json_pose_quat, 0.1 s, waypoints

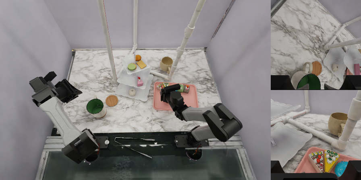R 314 -161 59, 91 24 -33, 26 -97 0, 42. L 210 344 243, 68 -23 -69, 31 -77 56, 32. Camera -167 42 961, 49 -1 -87, -1 -100 0
{"right": {"position": [0.314, -0.161, 0.059], "rotation": [0.075, -0.810, -0.106, -0.572], "gripper": 0.042}, "left": {"position": [0.210, 0.344, 0.243], "rotation": [0.222, 0.884, 0.256, 0.322], "gripper": 0.032}}

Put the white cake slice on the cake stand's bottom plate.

{"right": {"position": [0.314, -0.160, 0.059], "rotation": [0.077, -0.808, -0.104, -0.575]}, "left": {"rotation": [0.222, 0.884, 0.255, 0.324]}}
